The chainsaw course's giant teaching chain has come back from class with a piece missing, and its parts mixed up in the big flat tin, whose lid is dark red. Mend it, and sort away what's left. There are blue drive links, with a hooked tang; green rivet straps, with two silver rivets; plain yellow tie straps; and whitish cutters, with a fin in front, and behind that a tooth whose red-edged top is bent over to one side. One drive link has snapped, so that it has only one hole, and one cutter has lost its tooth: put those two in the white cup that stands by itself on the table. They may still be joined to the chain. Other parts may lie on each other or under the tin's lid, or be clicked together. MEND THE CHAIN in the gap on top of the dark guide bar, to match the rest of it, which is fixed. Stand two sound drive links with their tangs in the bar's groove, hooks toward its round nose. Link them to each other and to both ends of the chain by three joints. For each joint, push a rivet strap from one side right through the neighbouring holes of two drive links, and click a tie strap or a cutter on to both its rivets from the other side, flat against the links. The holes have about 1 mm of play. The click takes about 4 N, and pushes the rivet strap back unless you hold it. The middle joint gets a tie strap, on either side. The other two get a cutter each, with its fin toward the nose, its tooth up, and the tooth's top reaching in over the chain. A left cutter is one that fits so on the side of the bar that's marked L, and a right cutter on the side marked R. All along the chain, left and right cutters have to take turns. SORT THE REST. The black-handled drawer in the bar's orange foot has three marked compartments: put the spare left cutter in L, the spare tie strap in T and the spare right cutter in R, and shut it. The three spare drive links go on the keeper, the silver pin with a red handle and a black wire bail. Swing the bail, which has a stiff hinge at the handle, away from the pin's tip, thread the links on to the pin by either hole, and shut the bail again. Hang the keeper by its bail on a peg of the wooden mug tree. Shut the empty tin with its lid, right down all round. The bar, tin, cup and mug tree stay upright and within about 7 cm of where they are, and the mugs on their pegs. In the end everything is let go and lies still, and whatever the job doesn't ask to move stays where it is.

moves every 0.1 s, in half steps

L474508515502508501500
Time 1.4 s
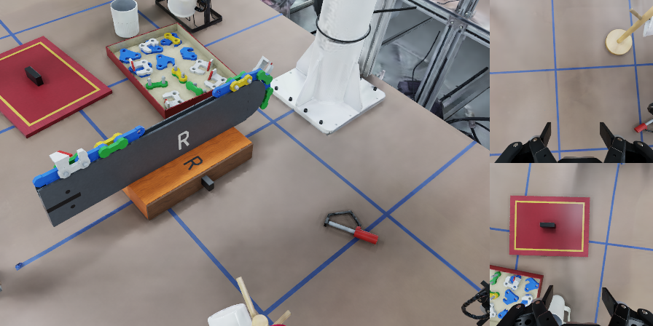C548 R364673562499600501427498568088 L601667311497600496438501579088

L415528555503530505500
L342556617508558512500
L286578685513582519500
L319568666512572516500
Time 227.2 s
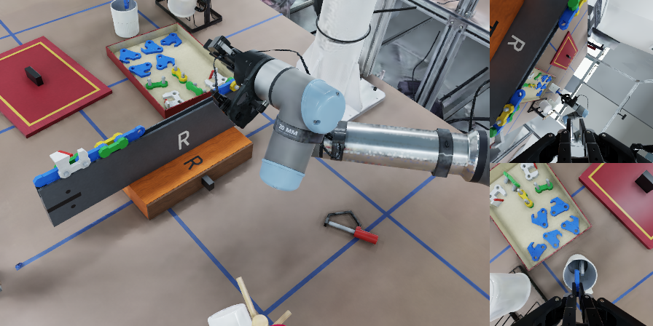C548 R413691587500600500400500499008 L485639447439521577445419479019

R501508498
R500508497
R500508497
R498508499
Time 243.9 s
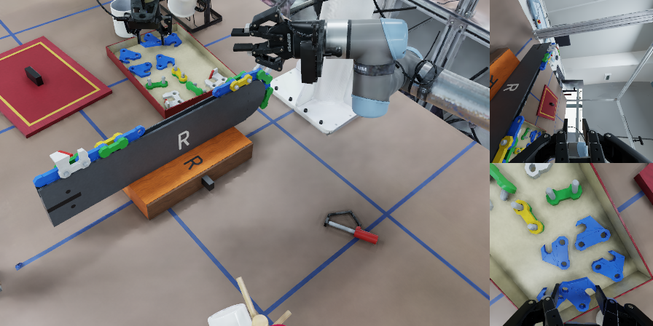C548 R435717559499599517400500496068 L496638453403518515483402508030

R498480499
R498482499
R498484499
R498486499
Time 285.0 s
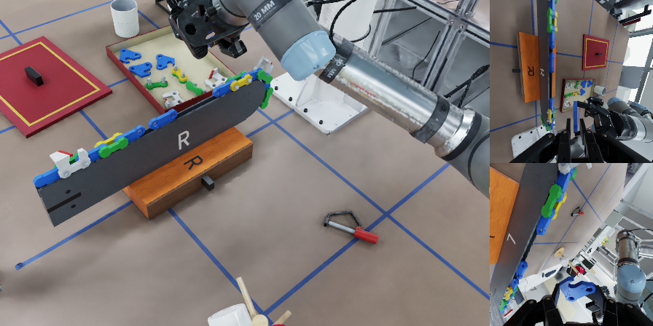C548 R484641453534535413571430499067 L485633447477577560442440555020

L494516516
L495516514
L494514513
L495512512
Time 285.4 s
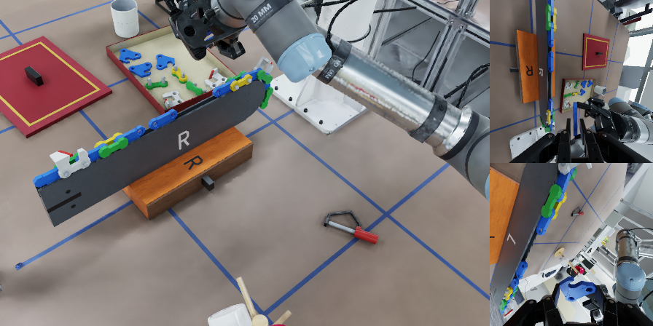C548 R484641453534535413571430499067 L485635448477577560442440555020

L495512512
L496510510502500501500
L496510507
L496508507
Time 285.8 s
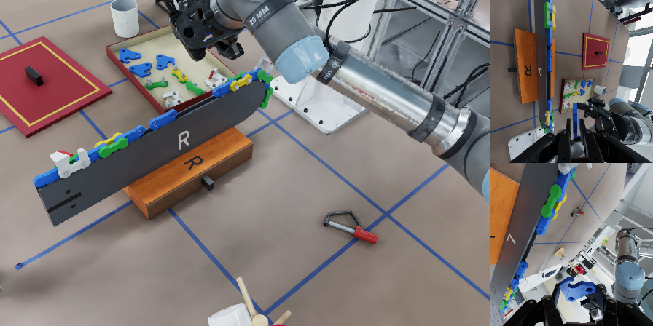C548 R484641453534535413571430499067 L484636449477577560442440555020

L498508506
L498508506
L498508506
L498508506
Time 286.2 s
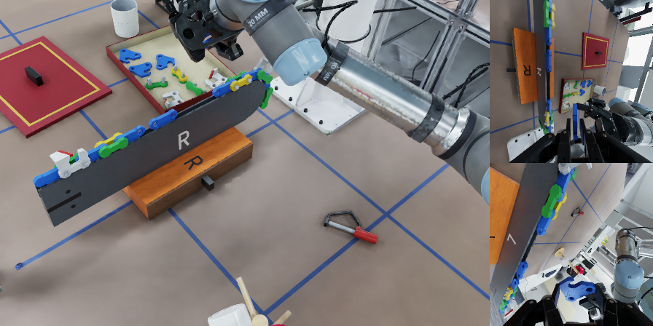C548 R484641453534535413571430499067 L484637450477576560442439554020

L498508506
L498508506
L498508506
L498506506
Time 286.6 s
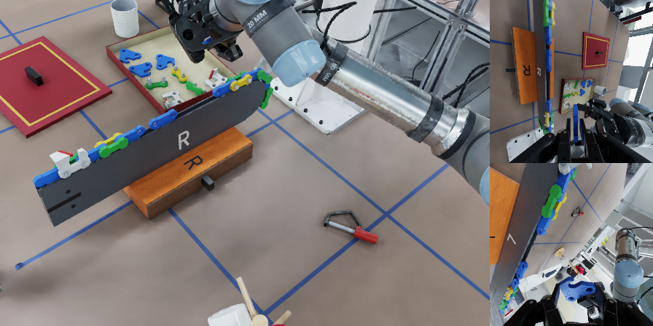C548 R484641453534535413571430499067 L484638451477576560442439554020

L498506506
L498506506
L498506506
L498504506
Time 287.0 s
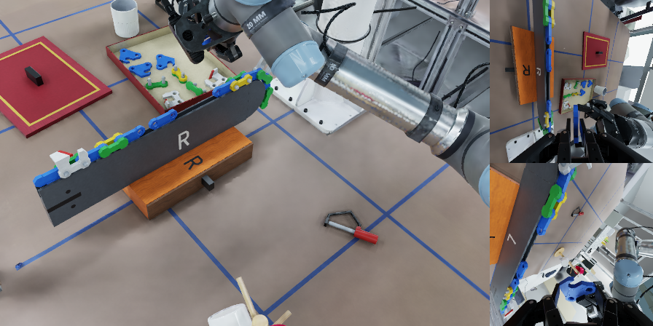C548 R484641453534535413571430499067 L484639451477576560442439554020

L499502504
L499502504500500500480
L500500503500500500480
L499500502500500500480
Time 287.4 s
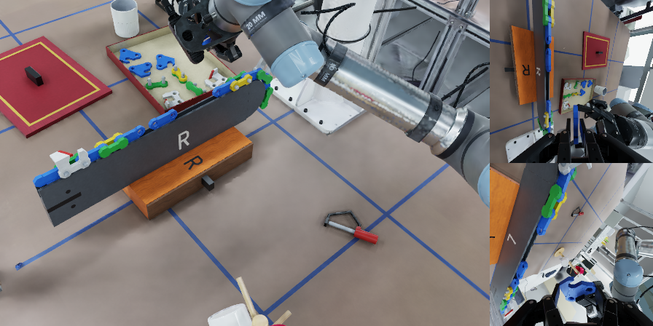C548 R484641453534535413571430499067 L484639451477576560442439554014

hold
L500500500501500498492
L500500500501500498492
L500500500501500498492
hold
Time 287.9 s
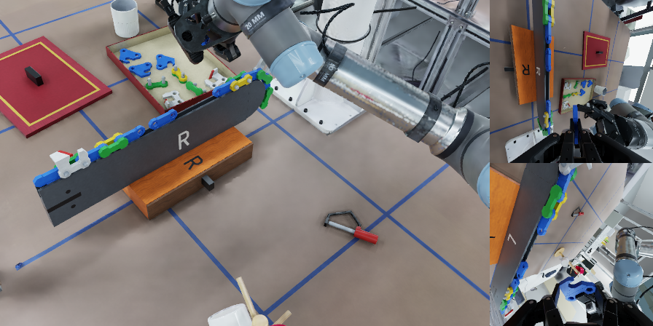C548 R484641454534535413571430499067 L483639452477576560442439554008

hold
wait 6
R500498500500500500514
R500498500500500500511
R500498500500500500511
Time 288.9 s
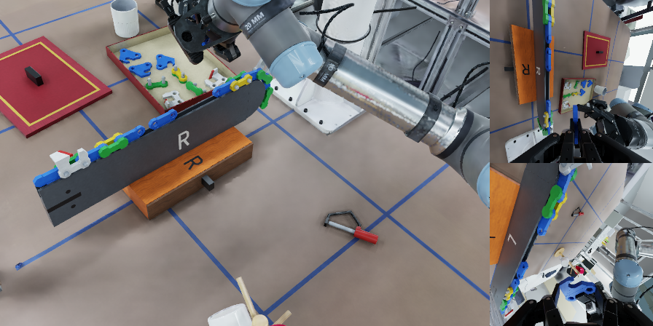C548 R484642454534535413571430499067 L483639452477576561442440554008

R500498500500500500511
R500498500498500499511
hold
hold
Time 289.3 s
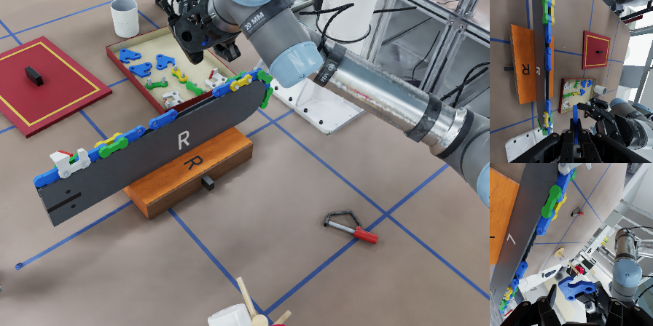C548 R484641454534535413571430499078 L484639452477576561442439554008

hold
hold
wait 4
R499498507
R495494514
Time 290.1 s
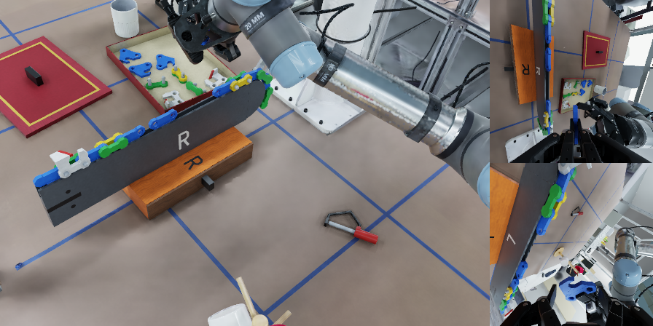C548 R484641454534535412571429499078 L483639452477576561442439554008

R492492522
R492486527
R489484531
R488482532
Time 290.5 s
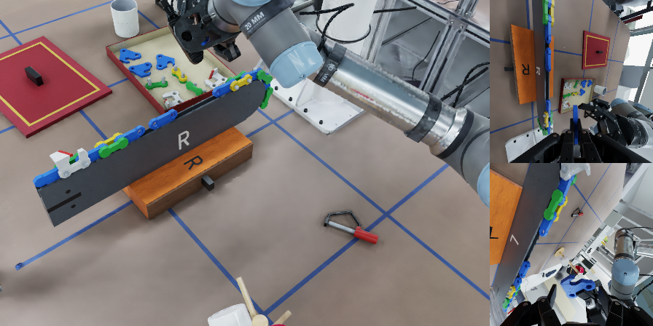C548 R483641456534535412571429499078 L483639452477576561442439554008

R489484528
R474466541
R461446554
R462448549
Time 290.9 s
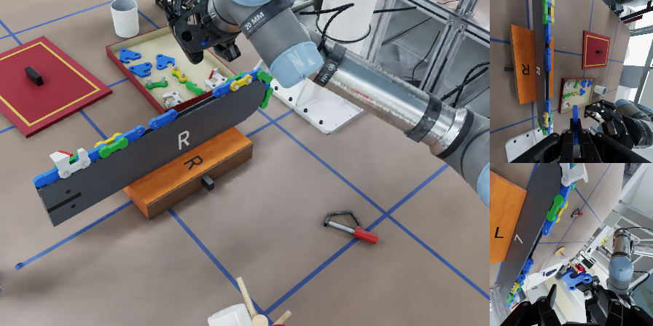C548 R480637461534535412571429499078 L483639452477576561442439554008

R469456539
R480472525
R488482514
R493490508
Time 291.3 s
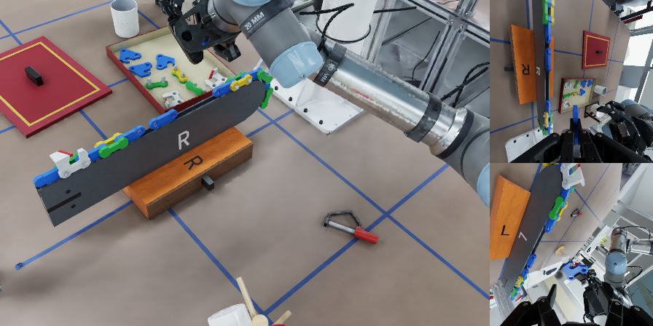C548 R477633465534535412571429499078 L483639452477576561442439554008

R496494505
R499496502
R499496502
hold
